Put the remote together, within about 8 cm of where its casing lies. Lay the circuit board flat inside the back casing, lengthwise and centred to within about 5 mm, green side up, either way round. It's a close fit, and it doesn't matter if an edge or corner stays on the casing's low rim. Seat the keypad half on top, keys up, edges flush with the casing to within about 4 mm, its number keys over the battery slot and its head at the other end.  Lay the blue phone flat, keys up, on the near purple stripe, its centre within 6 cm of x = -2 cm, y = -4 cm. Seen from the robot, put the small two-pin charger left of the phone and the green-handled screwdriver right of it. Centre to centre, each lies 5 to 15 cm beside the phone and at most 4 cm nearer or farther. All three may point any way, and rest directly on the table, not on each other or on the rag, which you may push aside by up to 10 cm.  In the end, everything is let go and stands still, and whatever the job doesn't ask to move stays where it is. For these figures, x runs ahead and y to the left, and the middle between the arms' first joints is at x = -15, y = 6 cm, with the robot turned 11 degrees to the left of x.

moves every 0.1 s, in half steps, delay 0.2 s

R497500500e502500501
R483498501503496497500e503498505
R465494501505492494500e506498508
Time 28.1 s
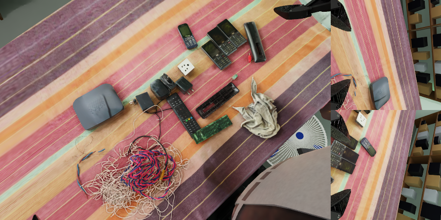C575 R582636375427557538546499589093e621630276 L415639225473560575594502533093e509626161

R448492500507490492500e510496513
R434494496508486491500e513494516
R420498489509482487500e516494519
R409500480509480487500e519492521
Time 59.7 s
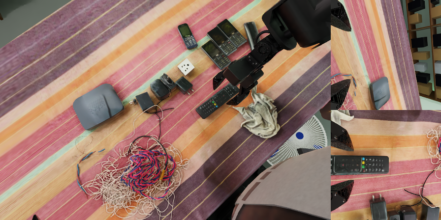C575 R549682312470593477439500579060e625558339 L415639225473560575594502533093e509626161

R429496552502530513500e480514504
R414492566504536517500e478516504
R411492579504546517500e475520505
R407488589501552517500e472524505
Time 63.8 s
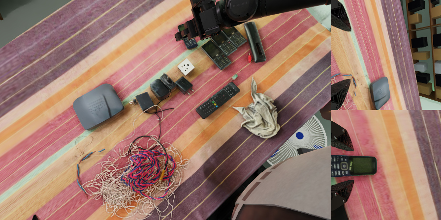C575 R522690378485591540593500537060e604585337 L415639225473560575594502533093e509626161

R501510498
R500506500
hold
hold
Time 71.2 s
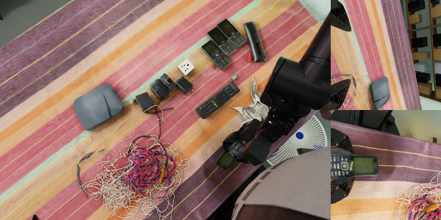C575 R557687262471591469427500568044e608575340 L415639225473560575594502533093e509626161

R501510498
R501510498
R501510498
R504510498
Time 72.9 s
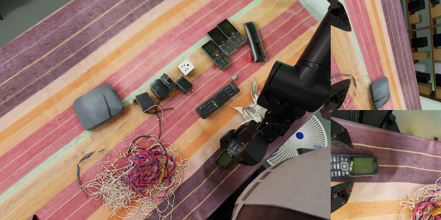C575 R557691262471591469427500568065e607578339 L415639225473560575594502533093e509626161

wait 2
R500490500
R500476500
R497470503
R493468505
R493468505
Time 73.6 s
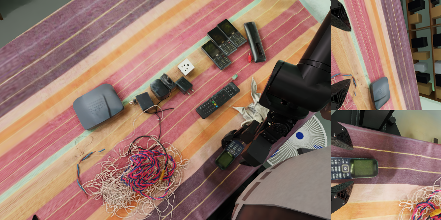C575 R558689261472591469426500568065e608577339 L415639225473560575594502533093e509626161

R493474502
R495476503
R495472503
R495468503
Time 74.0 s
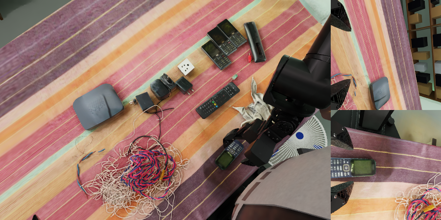C575 R558683262472591469427500568065e609573340 L415639225473560575594502533093e509626161

R493468502
R493470505
R493474505
R495486503
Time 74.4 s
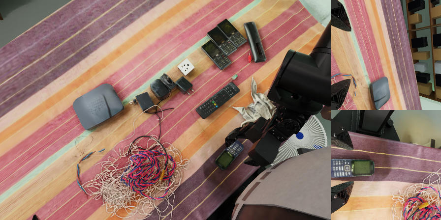C575 R558677262472591469427500568065e611570341 L415639225473560575594502533093e509626161

R496496502
hold
hold
hold
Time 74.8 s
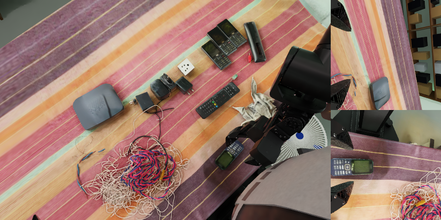C575 R557675262471591469427500568065e611569341 L415639225473560575594502533093e509626161

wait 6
R493502508e500500500
R475512526500502500500e497496500
R449524556500506500500e493494502
R430532585501506498500e487490502
R413530610503506500500e485486503
R402518629503506503500e485484503
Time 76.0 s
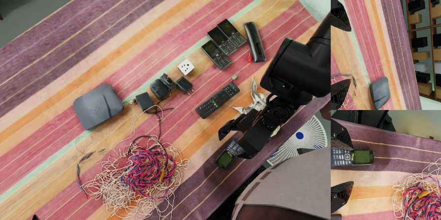C575 R551678269472591468428502570065e611567341 L415639225473560575594502533093e509626161

R399506645502506504500e485480503
R403492652502504504500e485480503
R416478649e485482503
R429468637505502504500e487484502
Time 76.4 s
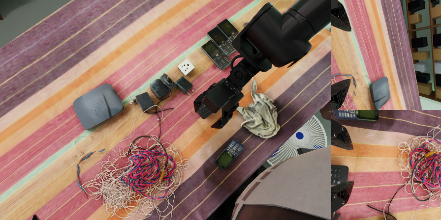C575 R532681295470590468431502572065e608564342 L415639225473560575594502533093e509626161

R443464618e489486501
R463470589503500503500e492488501
R478480553e494492500
R493494520e497498500
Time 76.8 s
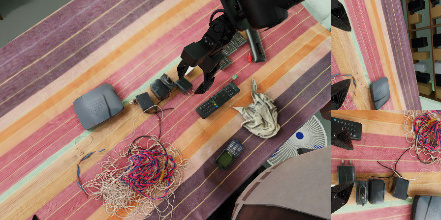C575 R519675320468590469431500572065e606561342 L415639225473560575594502533093e509626161

R497500503
hold
hold
hold
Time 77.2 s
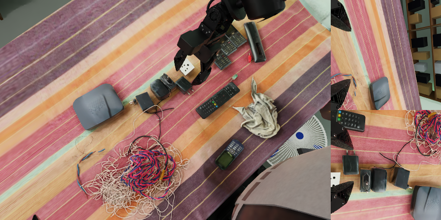C575 R517673325468590470431499573065e605561342 L415639225473560575594502533093e509626161

hold
R500512497
R501524498
R503528500
R503528500
R503526500
R504524501
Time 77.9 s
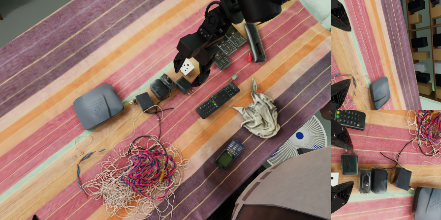C575 R517677325468590470431499572065e604563342 L415639225473560575594502533093e509626161

R504520501
R504518501
R503516500500498500500
R503516500
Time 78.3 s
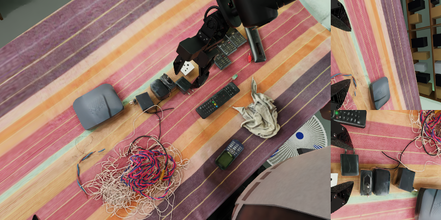C575 R517681325468590470431499572065e602565342 L415639225473560575594502533093e509626161

R506516500
R506516500
R506514500
R503512500
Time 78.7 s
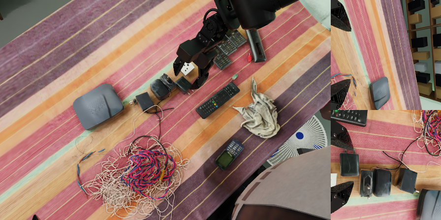C575 R517683325468590470430499572065e602566341 L415639225473560575594502533093e509626161

R503512500
R503512500
R503512500
R503512500
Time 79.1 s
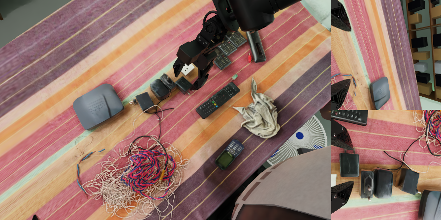C575 R517685325468590469430499572065e601568341 L415639225473560575594502533093e509626161

R504514501
R504514501
R503512500
R503512500
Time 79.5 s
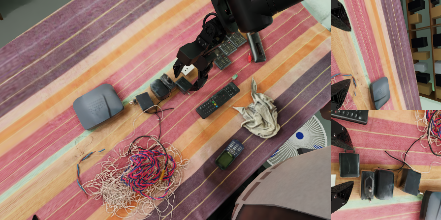C575 R517687325468590469430499572065e601569341 L415639225473560575594502533093e509626161

R503508500
R503506500
R502504501
hold
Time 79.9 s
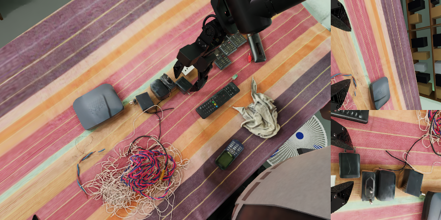C575 R517688325468590469430499572065e600570341 L415639225473560575594502533093e509626161

hold
hold
hold
R503502500500500500476
R502500501500500500476
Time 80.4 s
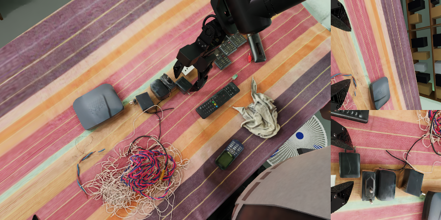C575 R517689325468590470430499572065e600570341 L415639225473560575594502533093e509626161

R502500501500500500481
R502500501500500500487
R502500501500500500487
R502500501500500500487
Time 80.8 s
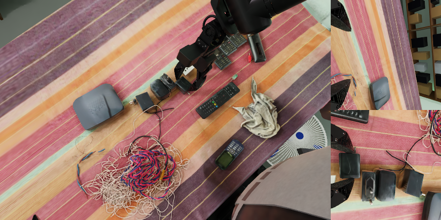C575 R518689325468590469430499571054e600569341 L415639225473560575594502533093e509626161

R502488501
R502476501
R498468499
R498468499
R497468500
R497468500
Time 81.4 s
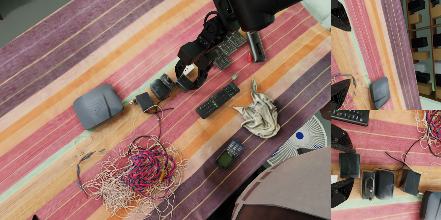C575 R518685325468590470430499571054e602567341 L415639225473560575594502533093e509626161

R496466499
R496468499
R496466499
R496466499
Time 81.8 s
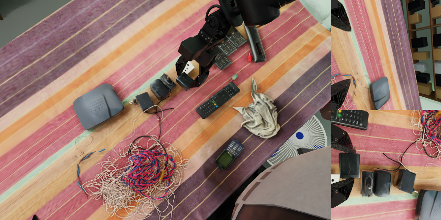C575 R518679325468590470430499571054e604564342 L415639225473560575594502533093e509626161

R496464499
R496466499
R496466499
R496466499
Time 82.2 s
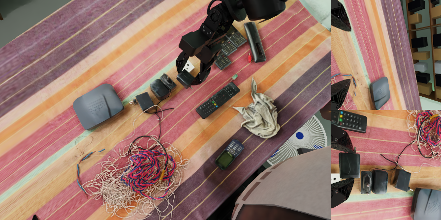C575 R518673325468590470430499571054e606560342 L415639225473560575594502533093e509626161

R496464499
R496466499
R494478500
R496490499
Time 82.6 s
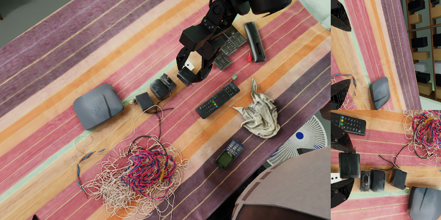C575 R518667325468590470430500571054e608558342 L415639225473560575594502533093e509626161

R498496499
R498496499
R498496499
R498496499
R498496499
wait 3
R496506478500498497490e487502500
R491524418500490497490e463512500
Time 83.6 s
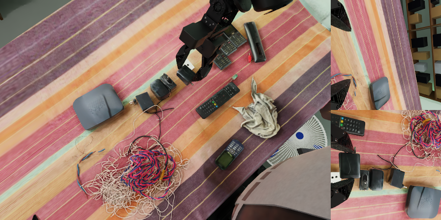C575 R518665325468590469430499571054e607557342 L415639225473560575594502533093e509626161

R492544337498478496490e436526498
R515554275498468493490e416542493
R538544242498462496490e407552483
R562524239496458499490e407556476
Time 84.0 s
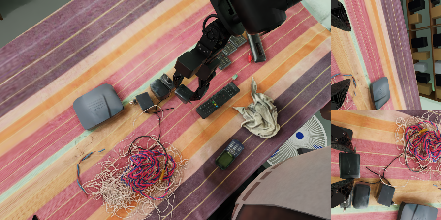C575 R517671304473591468424500565054e599560342 L415639225473560575594502533093e509626161

R575504269495458503490e417554471
R569490322495466506490e437546472
R548488389495478503490e462532480
R519494453497492500490e482514490
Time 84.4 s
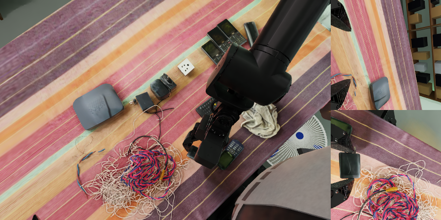C575 R529676257482591461409500542054e582570337 L415639225473560575594502533093e509626161

R502500491
hold
hold
hold
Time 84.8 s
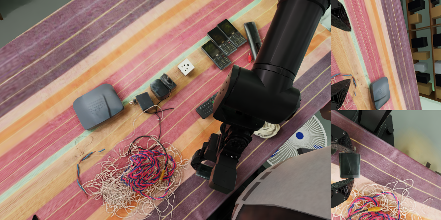C575 R533674247484590459407500536054e578573335 L415639225473560575594502533093e509626161

R498512499
R500522497
R503528500
R503526500
R503522500
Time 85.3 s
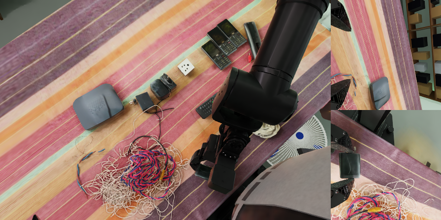C575 R532677247484590459407500536054e578574335 L415639225473560575594502533093e509626161

R503520500
R503516500
R503514500
R503514500
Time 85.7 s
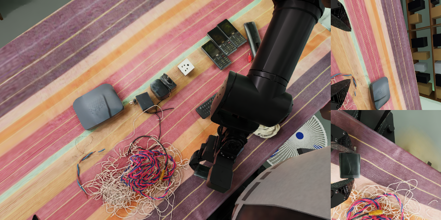C575 R532681247484590459407500536054e577577334 L415639225473560575594502533093e509626161

R503516500
R503514500
R504512498
R503512500
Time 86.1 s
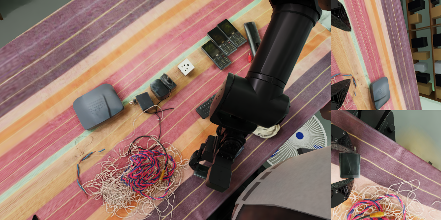C575 R532683247484590459407500536054e577578334 L415639225473560575594502533093e509626161

R503512500
R503512500
R503512500
R503512500
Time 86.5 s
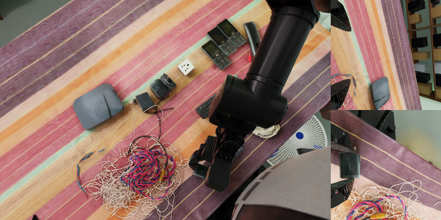C575 R532685247484590459407500536054e577579333 L415639225473560575594502533093e509626161

R503512500
R503512497
R503512500
R503510500
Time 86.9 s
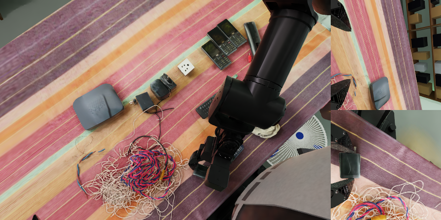C575 R532687247484590459407500536054e577580333 L415639225473560575594502533093e509626161

R503508500
R501504498
hold
hold
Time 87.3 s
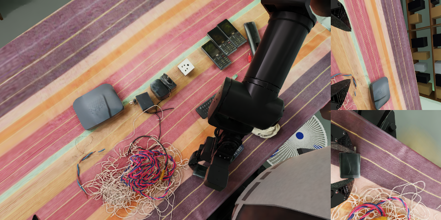C575 R532688247484590459407500536054e577581332 L415639225473560575594502533093e509626161

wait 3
R503502500500498500514
R503502500500498500513
R502500501500500500511
R499500502500500500505
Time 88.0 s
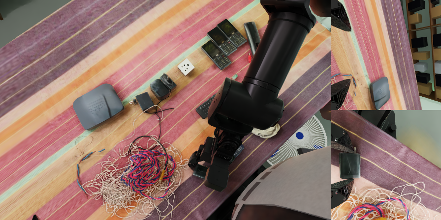C575 R533689247484590459407500536059e577581332 L415639225473560575594502533093e509626161

hold
hold
hold
hold
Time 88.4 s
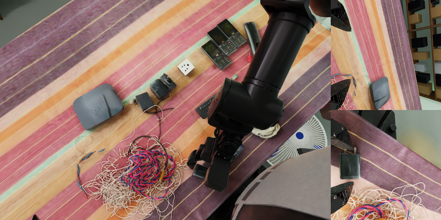C575 R533689247484590459407500535066e577581332 L415639225473560575594502533093e509626161

R499488502
R499476502
R497468500
R497466500
R497466500
R494468500
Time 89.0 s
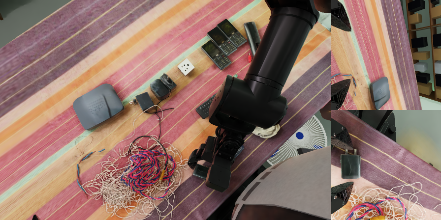C575 R533685247485590459406501535066e577578333 L415639225473560575594502533093e509626161

R494472500
R496484502
R497494500
hold
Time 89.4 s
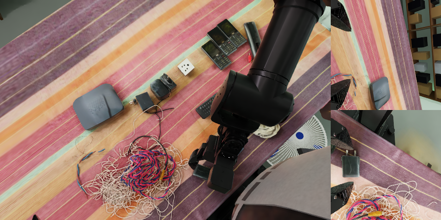C575 R533679247485590459406500535066e577575334 L415639225473560575594502533093e509626161

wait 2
R494500513500504500500e510498504
R482506548499512502500e532492515
R470514599499520502500e564482526
R474522652502526501500e593474530
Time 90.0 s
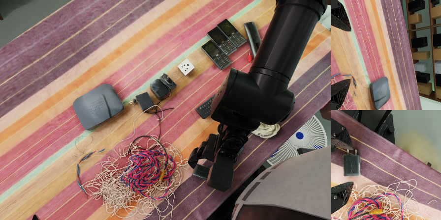C575 R532679249483589458407500537066e580574335 L415639225473560575594502533093e509626161

R489522691503528503500e617468530
R518518719503528503500e635464518
R554512729506526502500e645464506
R593508720507522498500e647470489
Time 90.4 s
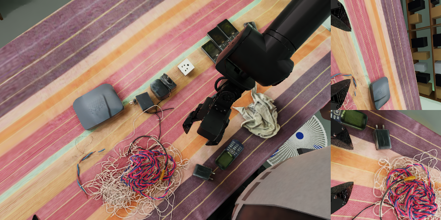C575 R528682280475588461415498552066e600570340 L415639225473560575594502533093e509626161

R623504691507518495500e638476474
R639504657505514494500e625482465
R639504615502510491500e602490461
R618504578502508491500e577494466
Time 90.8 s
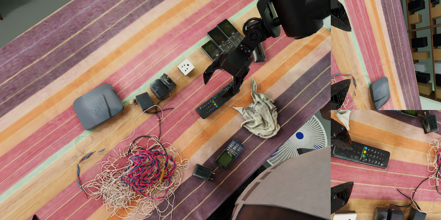C575 R548682321470590467422497562066e628564338 L415639225473560575594502533093e509626161

R574502540501504496500e546496477
R529500515e519498490
R507500504
hold
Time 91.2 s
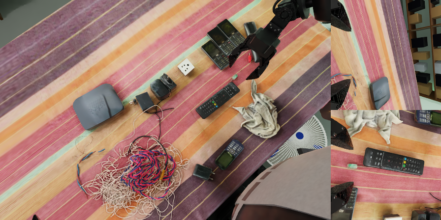C575 R567683334473591469424500565066e642563332 L415639225473560575594502533093e509626161

hold
hold
R497506500500504500465
R494512500500508500465
R494516498500508500472
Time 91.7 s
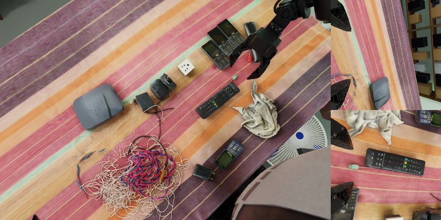C575 R568683334473591470425500566063e642563332 L415639225473560575594502533093e509626161

R495514496500506500489
R498510496
R498510496
R498510499
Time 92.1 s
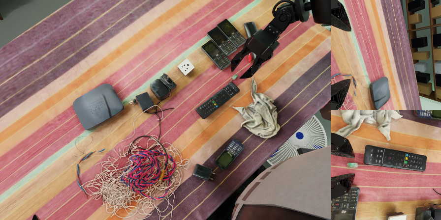C575 R567685334471591471428499569032e641563333 L415639225473560575594502533093e509626161

R500510497
R501510498
R500512497
R500512497
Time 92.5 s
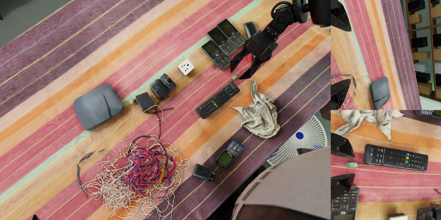C575 R566687334471591471428499569032e640564333 L415639225473560575594502533093e509626161

R501512496
R503512497
R503510497
R500510497
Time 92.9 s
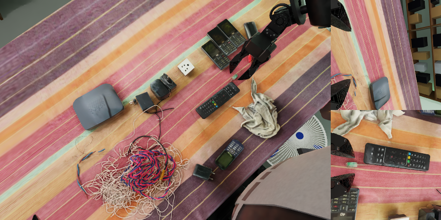C575 R566689334471591471428499569032e639564334 L415639225473560575594502533093e509626161

R500512497
R501510496
R503506497
R500504497
